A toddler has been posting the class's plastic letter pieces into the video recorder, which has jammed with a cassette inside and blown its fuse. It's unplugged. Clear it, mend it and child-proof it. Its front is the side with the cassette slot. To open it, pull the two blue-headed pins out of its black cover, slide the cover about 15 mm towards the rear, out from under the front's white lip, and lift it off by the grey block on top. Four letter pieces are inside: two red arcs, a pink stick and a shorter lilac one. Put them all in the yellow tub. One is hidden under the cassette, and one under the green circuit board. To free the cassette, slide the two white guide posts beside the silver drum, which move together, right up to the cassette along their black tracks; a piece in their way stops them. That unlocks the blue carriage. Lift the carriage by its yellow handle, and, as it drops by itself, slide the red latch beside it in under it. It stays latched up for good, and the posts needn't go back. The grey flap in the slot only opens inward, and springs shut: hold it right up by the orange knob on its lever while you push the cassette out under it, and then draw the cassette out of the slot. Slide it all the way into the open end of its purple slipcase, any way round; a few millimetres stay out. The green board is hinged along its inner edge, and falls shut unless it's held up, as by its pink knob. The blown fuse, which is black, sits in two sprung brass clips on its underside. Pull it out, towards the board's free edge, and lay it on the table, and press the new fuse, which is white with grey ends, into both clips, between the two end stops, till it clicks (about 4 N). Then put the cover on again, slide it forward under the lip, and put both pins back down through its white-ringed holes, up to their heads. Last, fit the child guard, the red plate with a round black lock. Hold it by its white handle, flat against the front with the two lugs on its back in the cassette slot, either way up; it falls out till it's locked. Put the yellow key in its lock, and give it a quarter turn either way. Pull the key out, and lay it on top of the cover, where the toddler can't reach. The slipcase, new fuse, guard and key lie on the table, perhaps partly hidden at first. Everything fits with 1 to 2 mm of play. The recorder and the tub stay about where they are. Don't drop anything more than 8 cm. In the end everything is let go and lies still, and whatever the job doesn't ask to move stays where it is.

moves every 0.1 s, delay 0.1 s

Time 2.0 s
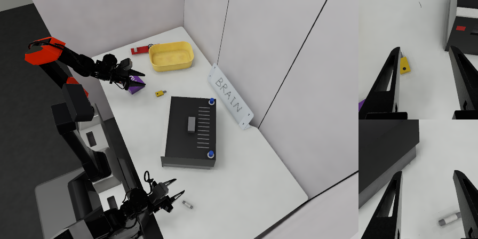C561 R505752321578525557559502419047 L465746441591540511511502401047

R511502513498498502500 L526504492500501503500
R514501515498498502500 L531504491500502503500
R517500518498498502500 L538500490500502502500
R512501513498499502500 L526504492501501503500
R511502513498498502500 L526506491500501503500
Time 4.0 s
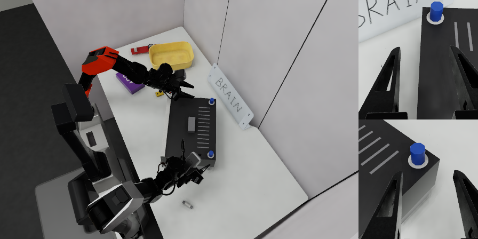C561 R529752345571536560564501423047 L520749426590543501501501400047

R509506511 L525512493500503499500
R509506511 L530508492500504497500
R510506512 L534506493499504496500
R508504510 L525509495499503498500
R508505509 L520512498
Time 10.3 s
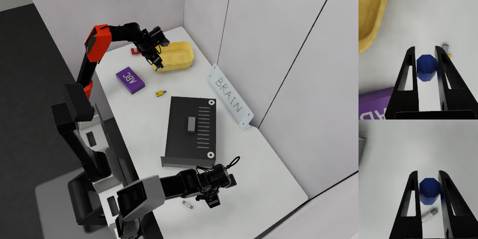C561 R539762319539589525533512406018 L480762478542591507552482417018

R501511489496503509490 L476511520496495508490
R501513487496503510490 L472513524495494509490
R501511491497502507490 L481510519496495506490
R501511491497502507490 L481512518496495506490
R501512489496503508490 L478513521495494507490
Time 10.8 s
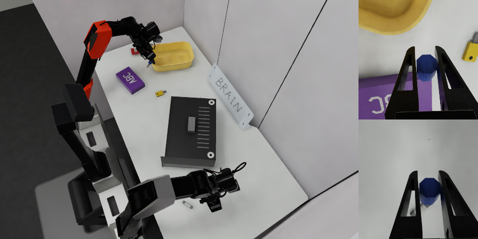C561 R539766315529594520529511405018 L469765486532595505560484422018

R502514487496504510490 L473515525495493509490
R501512490497503508490 L481512519497495506490
R501512490497502507490 L481513518497495506490
R500513488496503508490 L476514519496495508490
R500514487496504510490 L472515523495493509490
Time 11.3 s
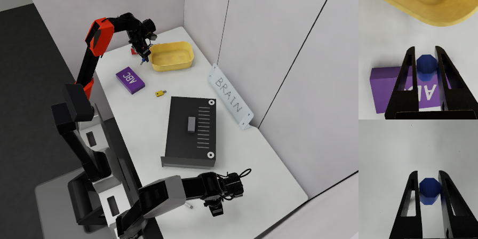C561 R539771310516598513524509403018 L458771496520598500568486428018

R501512490497503508490 L479513518497494506490
R501512489497503507490 L479514517497495506490
R499513487496503508490 L474514518496495508490
R499515486496504510490 L470516520496493509490
R500513490497503508490 L478514516497494507490
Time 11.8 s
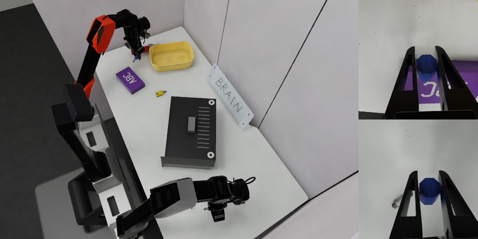C561 R539777305503600507519506402018 L446776505509600496576491436018

R500514489497503507490 L477514513497495507490
R498515488496503508490 L475514514497495507490
R498515487496504508490 L474514513497495507490
R499513490497503507490 L478513511497496507490
R499509492498502505490 L486509507497497505490
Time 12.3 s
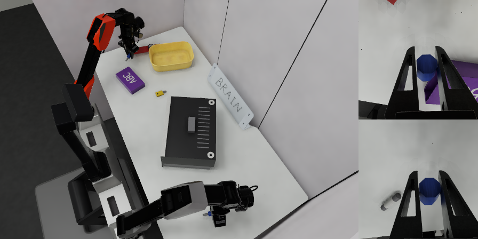C561 R538782300491600501514503401018 L435782511498600492582497443018

R500511494499502503490 L491511504498498503490
R499512495 L494513503
R500512496499502501490 L494512501
R499510497 L495509501500499502490
R500509497 L496507501
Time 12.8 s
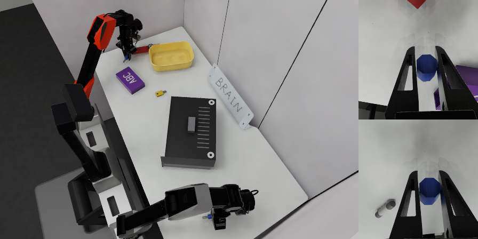C561 R538787299488599500512502401018 L431787513494599489583499445018

R499509497499501501490 L497507501
R499509496 L496508501499499501490
R499509497499501502490 L495508501
R499506497 L497506501
R500504498 L499503500
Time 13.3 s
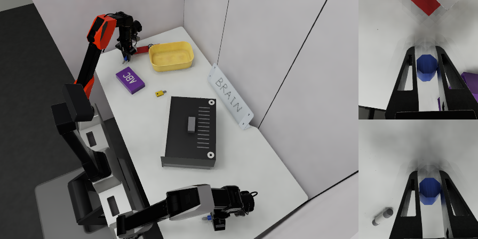C561 R538790298486599499512501401018 L429790513493599489584499446018

R500501498
R500501498
R500501498
R500501498
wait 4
R500500500500500500539 L500500500500500501540
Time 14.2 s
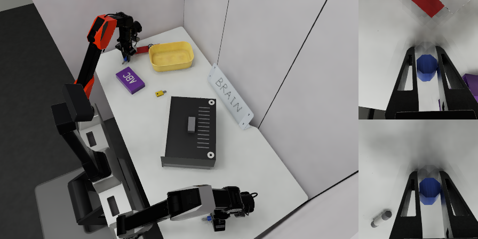C561 R538791298485599499511501401018 L429791513493599488584499446018

R500500500500500500539 L500500500500500501540
R500500500500500500531 L500500500500500500540
R500500500500500500511 L499500500500500500540
L500499500500499500540
L500499499500499500528
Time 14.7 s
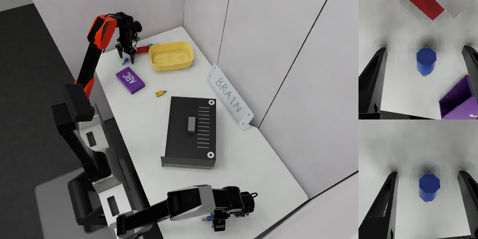C561 R538791298485599499511501401055 L429791514493599489584500446075

L500500500500500500511
hold
hold
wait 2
L501485499
L502471498
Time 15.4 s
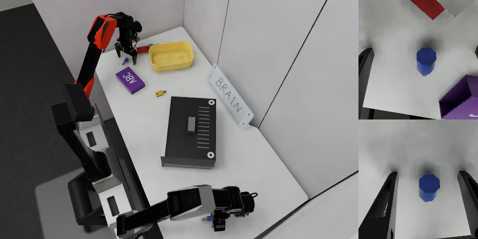C561 R538791298485599499511501401055 L429790514492599488584500446102

R500485501 L506474495501508500500
R500470502 L510482491501516499500
R501466513504494496500 L510489486500519500500
R501468524508490492500 L509492486500519501500
R499479521506492494500 L506495490500512501500
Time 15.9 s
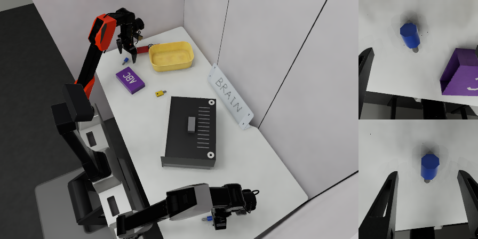C561 R538783300486599501514503401055 L431782510490599489572500430102

R497480522506491494500 L505495491501511500500
R496479528509488493500 L505495490501515501500
R496483525507490493500 L504495492501512500500
R495481526507490492500 L506495491501513500500
R493480530509488491500 L505495491501516501500
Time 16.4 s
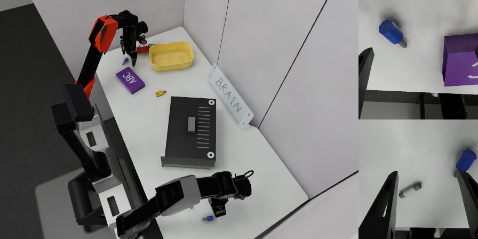C561 R537774311496599512530512405055 L434780505486599492554501416102

R495483524507490493500 L504495492501512501500
R493482524507490492500 L504496492501513501500
R492481530508488491500 L504496492501516501500
R492485525506490493500 L504497493501512501500
R492483526507490492500 L503497494502512501500
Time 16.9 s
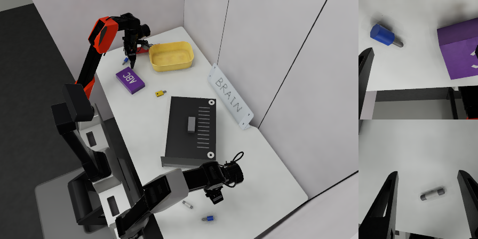C561 R535768322504597523545519413055 L435779502482598496534502406102

R491482530509488491500 L502497494502516502500
R491485524507490493500 L502497494501512502500
R490484525507490492500 L502497495502512502500
R489484530508488491500 L501498497503515503500
R490486525507490492500 L502498496502512502500
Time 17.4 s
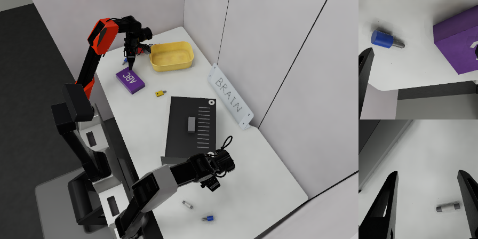C561 R531761336512592537562522425055 L436778500478598503510506401102

R489486526507491492500 L502497495503512502500
R488485531509489491500 L502497495504515502500
R489487527508490492500 L502497494503512502500
R490488526507490492500 L503497491502512502500
R489488532508489491500 L504497489501515502500
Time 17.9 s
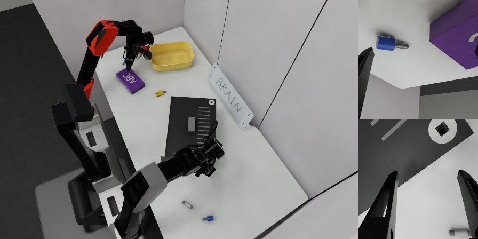C561 R528756349517585550576521438055 L437778498476596512488510401102

R490489529507490493500 L503497489501512502500
R490491529507490493500 L503497487501512501500
R492492534508489491500 L504497484500515502500
R491494529507490493500 L503497485500513502500
R491496529507489493500 L503497485500513502500
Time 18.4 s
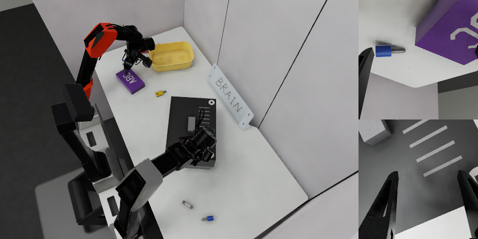C561 R525751364519575563587517454055 L438777492475595518465509407102

R492496534508487492500 L502498482499516502500
R492498528506489494500 L502498485499513501500
R492502528505488494500 L501497483499513502500
R492504534505485492500 L501498480499517503500
R493504525503489495500 L501499485499512502500
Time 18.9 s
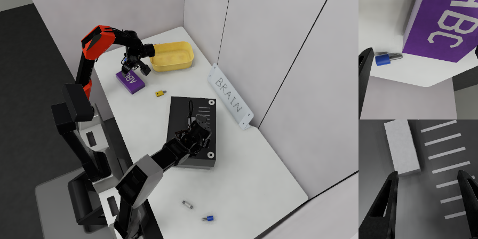C561 R522749378515564575596509473055 L439777484476595522443504418102

R492508522503490496500 L500499486500511501500
R492507524505488494500 L499500485499514502500
R492507521504489495500 L499500484499513502500
R495513514501494498500 L500503491500507501500
R497514509 L500506495500504500500
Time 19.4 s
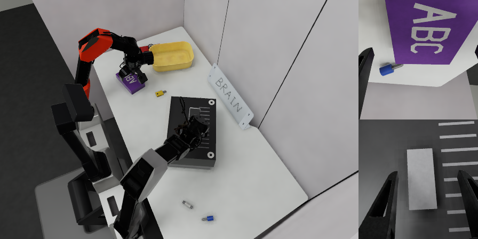C561 R520751388508558581599501490055 L439778478477594524428500430102

R497515507 L499507496500504501500
R497513506 L499505497500503501500
R497510506 L500504497
R497509505 L500504498500502500500
R497508505 L500504498
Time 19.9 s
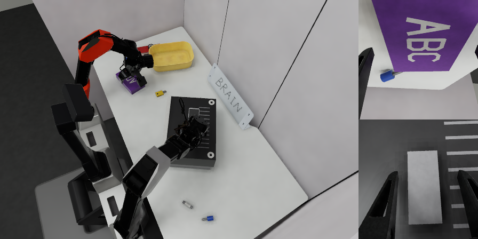C561 R520756391507558581600500492055 L439781476478594525425500434102

R498508505500498500500 L499504498500502500500
R498508505 L500504498500503500500
R498506503 L500502498
R497503501
R497500501
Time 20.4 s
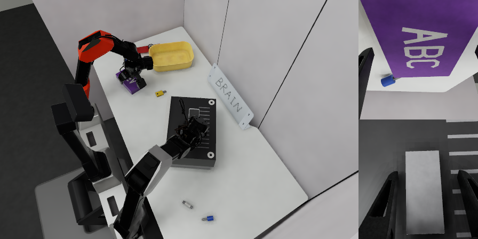C561 R520759392506558581600501492055 L439782475478594525423499436102

R497500501
R497499502
R497499502
R498500501
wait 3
R498500500500500500460
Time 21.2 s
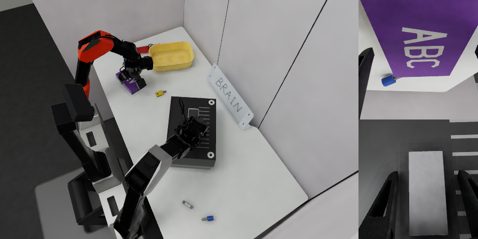C561 R519760392506558581600501493055 L439782475478594526423500436102

R497499500500500500460
R498499500500500500460
R499500500500500500471
R499500500500500500471
R500500500500500500471
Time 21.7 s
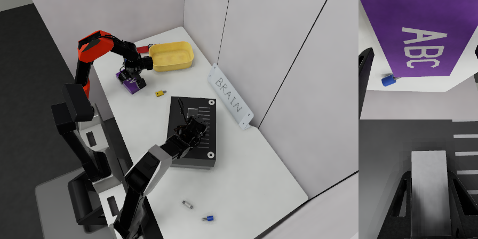C561 R519760393505558581600501493030 L439782475478594526423500436102

R504500499 L501505499
R507500499 L502510498
R509500498 L502512498
R508499499 L501508498
R508499499 L500508499
R509500498 L500508499
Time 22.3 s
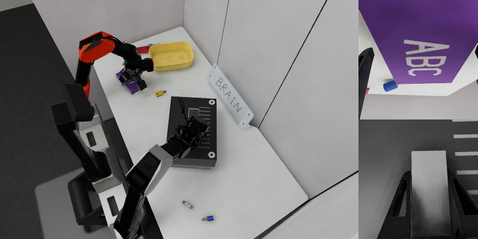C561 R519760393504558581600501494030 L440785474480594526422501437102

R510500498 L500509499
R512500498 L500509499
R513500498 L500509500
R509500498 L499506500
R507499498 L499504500
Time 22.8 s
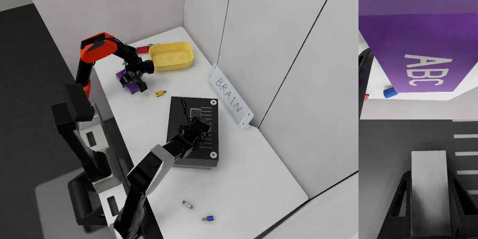C561 R521760392504558581600501494030 L440788474480594526422501437102

R506499498 L499502500
R505499499
R505500499
R505500498
R504499499
R503499499
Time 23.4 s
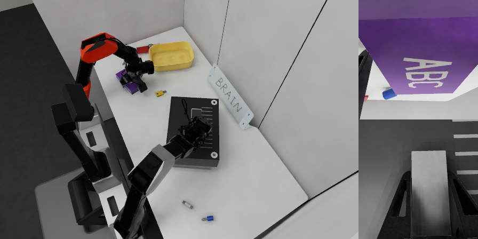C561 R522760392504558581600501494030 L440789474479594526422500437102

R502500499
hold
hold
L500500500499500500460
L500500500499500500460
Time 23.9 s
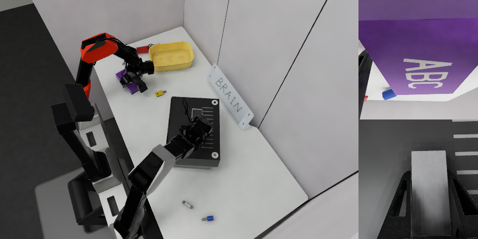C561 R523760392505558581600501494030 L440789474479594526422500437102

L500499500500500500460
L500500500500500500460
L500500500500501500460
L500500500500501500460
L500489500500498500490
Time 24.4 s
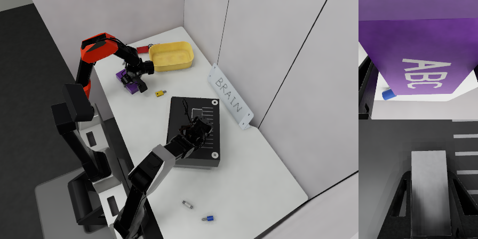C561 R523760392505558581600501494030 L440789474479594526423500437087

L499479501499495500490
R500495500 L501483502499488498490
R500490500 L502490502500482497490
R499481500 L500496502499481498490
R497472502 L500499502499481499490
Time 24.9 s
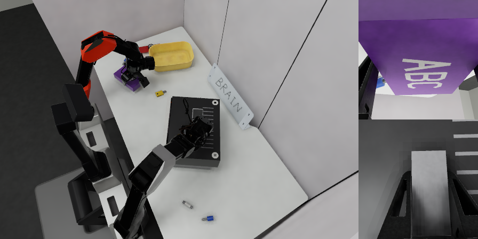C561 R523759392504559580600502493030 L440783474477595520436501423087

R497461502 L499500502499481500490
R497454502502499498490 L500500501499481500490
R497450502503500497490 L500500501499481500490
R497450502503500497490 L500500501499481500490
R502461499503501497490 L500500502499480500490
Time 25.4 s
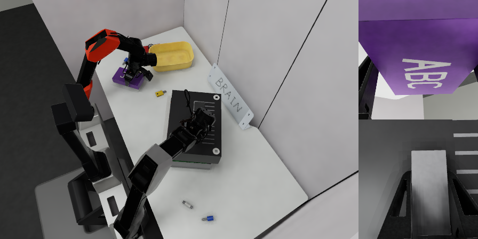C561 R523746392504561579600503493030 L439783474473596510466500406087

R508472497504502497490 L500500502499480500490
R519482490504506498490 L500500502500482500490
R526484485505508499490 L499500502500483500490
R520485488504506498490 L499500501500488500490
R520485487505507498490 L499499502500488500490
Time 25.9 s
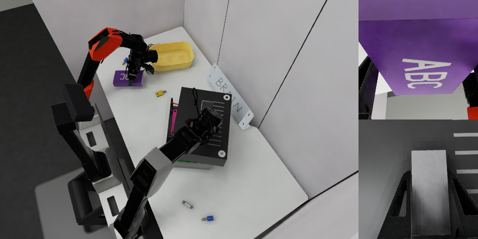C561 R532739386512559580598503483030 L439783474472596500497499400087

R522485485505508498490 L500499501499485500490
R518486487504506497490 L500499501499488500490
R519487484504507497490 L499500502500488500490
R520489481505508497490 L499500501500484500490
R515489485504507497490 L499499502500488500490
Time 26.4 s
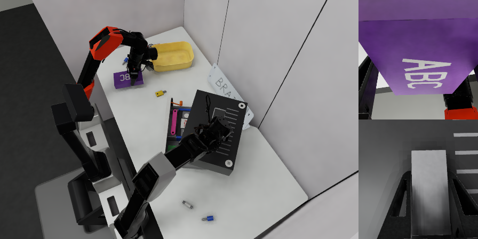C561 R543738378523557579595504470030 L439783474473596493521499402087

R517491483503508497490 L499499502500488500490
R519492481503509497490 L500499501500484500490
R515492484502507497490 L499499502500488500490
R517496483501508497490 L499500502499488500490
R520498483501509497490 L499500501499484500490
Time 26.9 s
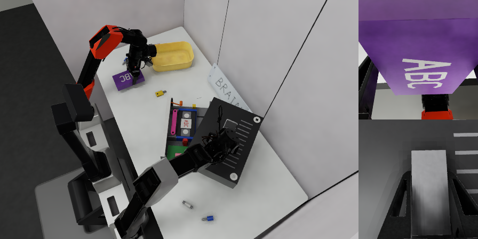C561 R553740367536556575589504455030 L439783475476596487543498410087

R515498488501507497490 L499499502500488500490
R518499485500507498490 L499499502500488500490
R520502484500508498490 L500499501500485500490
R517501487500507498490 L499499502500488500490
R518502486500507498490 L499500503500488500490
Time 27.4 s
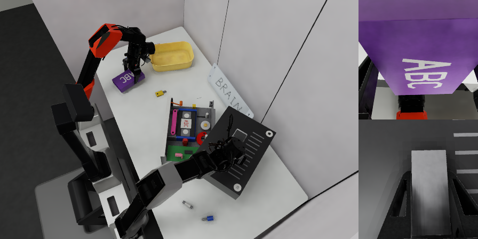C561 R562744357547558567581502442030 L439783475480596481563498422087

R521503484501508498490 L500500503500484500490
R518501487501507498490 L500500502500488500490
R518503484500507499490 L499500502499488500490
R520504482500508499490 L499500502499484500490
R517500487501506498490 L499500503500488500490
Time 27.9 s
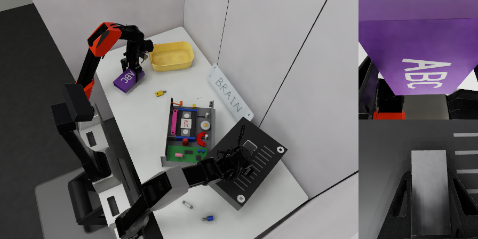C561 R571749348555560559572502431030 L439783476485596476580498440087

R518500485501507497490 L499500503500488500490
R520501482501508497490 L499500502499484501490
R515500486501506497490 L498500502499488501490
R515503482501506498490 L499500502499488500490
R517504480501507498490 L499501502499484500490
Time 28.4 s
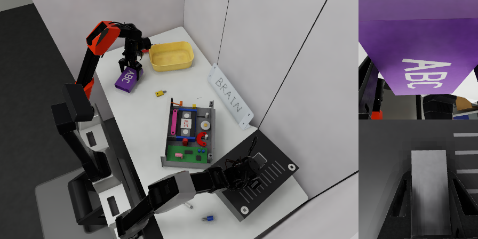C561 R579754337562560550562502421030 L439783477489595472591498459087

R515501485501506498490 L498500503500488500490
R514505484500506498490 L498500503500487501490
R515506482501507497490 L499499503499483500490
R510502490501504497490 L499499502499489500490
R505508496 L498499503500488500490
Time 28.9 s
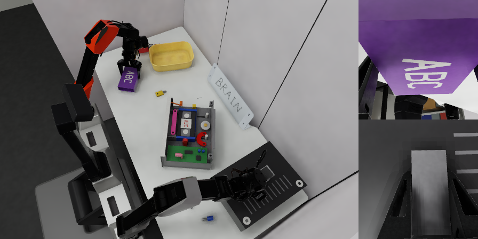C561 R586760326567561542551502414030 L438785478495595469599499483087

R503511503 L499500502500484500490
R501508506 L498500502499489500490
R500507507 L498502502500494500490
R501504507501499497490 L499505501500495500490
R501503507501499497490 L499506500499496500490
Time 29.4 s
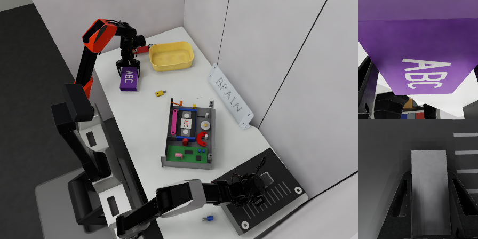C561 R587767325568561541550502413030 L438786479500594467600500501087

R501503507 L499505500500497500490
R501501507501499497490 L500504500500497500490
R502499507501499497490 L500504500499497500490
R501501507 L500504500
R500503507 L499504500500497501490
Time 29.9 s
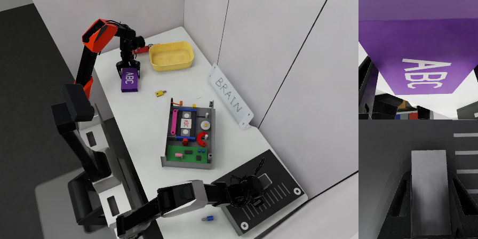C561 R587771325569560541550501413030 L438788479502594467600500505087

R499504507 L499503500
R499502507
R500500507
R499500507
R499500507
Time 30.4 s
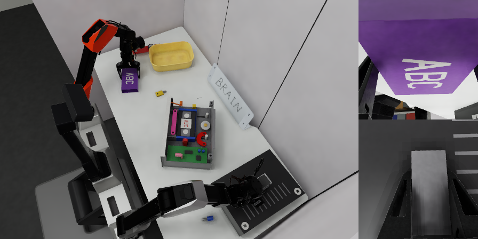C561 R588771325570559541550501413030 L438789479502594467600501507087

R499500507
R499500507
R499500505
R499500505
R499500504
R499500503
hold
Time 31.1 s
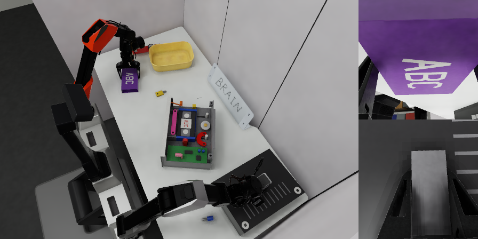C561 R588771325570558541550501413030 L438789479502594467600501508087

hold
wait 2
R500500501500500500525 L500500500500500500518
R500500501500500500525 L500500500500500500518
R500500499499500500520 L500500500500500500514
R501500496
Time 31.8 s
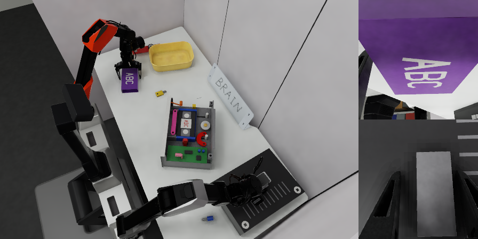C561 R587771327569558543551502414052 L438789479502594467600501508102

R501501496
R500501497
hold
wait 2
R500486499 L500486500
R500472499 L500471500
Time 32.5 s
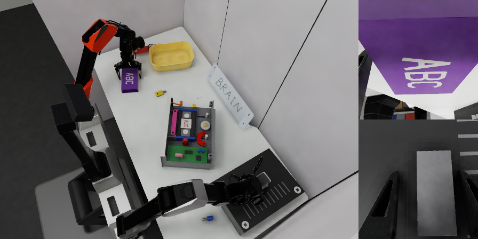C561 R587771327569559542551502414053 L437788479501594467600501508103

R501466504 L503469498502504497500
R500467509500499497500 L505472495504509494500
R493479522499496499500 L504480491504512494500
R488487533497494501500 L504486490505514493500
R488492534497494501500 L502490491505512494500
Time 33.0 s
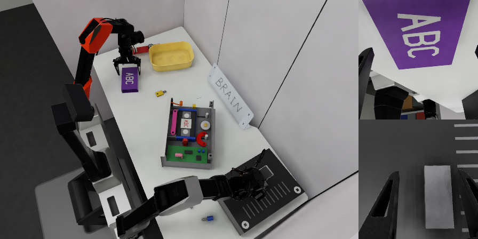C561 R585761330568561542552501415053 L438778477503595469600496497103

R487492534497494500500 L502491490505512495500
R484494534497494501500 L502491490505513494500
R484495534497494501500 L502492491504512494500
R483495533497494501500 L501493491504512494500
R481495534496494501500 L502493490505513494500
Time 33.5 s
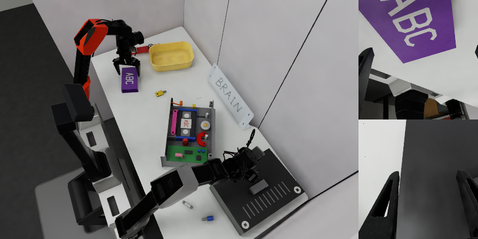C561 R578758345563564544560497420053 L439774473506596474596488476103

R482496533496494500500 L502493490504512494500
R481497533497494500500 L502493491504513494500
R478498532496494501500 L501493491505513493500
R479498530496494501500 L501494491505512494500
R478497531496494500500 L501493490504512494500
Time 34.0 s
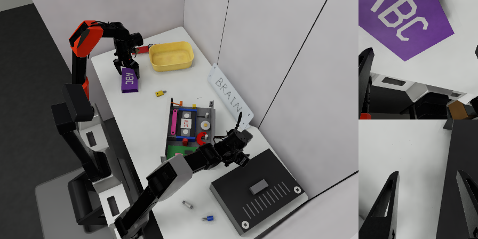C561 R569756360558568545567492426053 L440772469510597479588481456103

R476498530496495500500 L502494490504513493500
R476498530496494500500 L501494491504512494500
R475497529496494500500 L501494490505512494500
R474498528496494499500 L501494490505513493500
R474498527496494499500 L501495490504512493500
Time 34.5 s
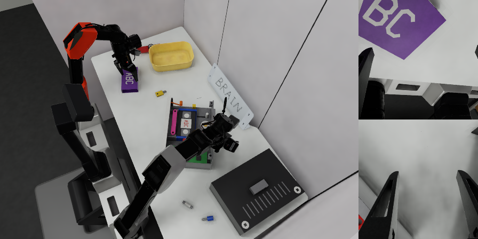C561 R558755372555571544573486433053 L440770465516597483575477438103

R472498526496494500500 L501495491504511493500
R471497526496494499500 L501495490505513493500
R472498524496495499500 L500494491504512494500
R470499524496494499500 L501494491504512493500
R469499523496494499500 L501495490505512492500
